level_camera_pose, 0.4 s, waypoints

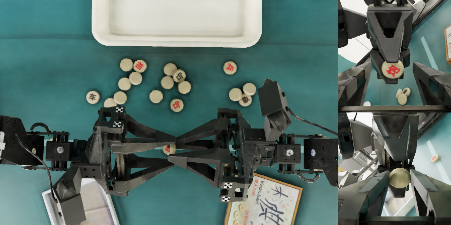R 8 723 -18, -100 0 3, 2 70 71, 21. L -9 722 -22, 100 -1 -3, -1 71 -70, 45. Camera 863, -1 100 5, 100 1 0
R502681246400500503502570571021 L498681245600499497499571430045

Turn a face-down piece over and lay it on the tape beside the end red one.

R502681246400501503503570571010 L498681244600499497499571430011
